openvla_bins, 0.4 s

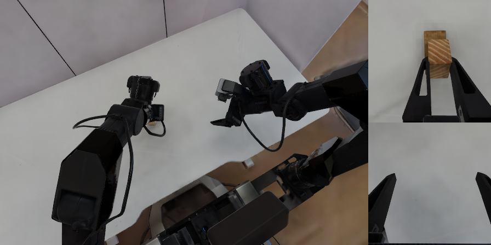R 104 -40 695, -64 9 77, 31 -88 36, 90. L -113 -39 744, 1 -13 99, 100 3 -1, 24. Camera 754, 0 -38 -92

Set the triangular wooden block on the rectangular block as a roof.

128 128 128 128 128 128 240 129 128 135 128 128 128 0
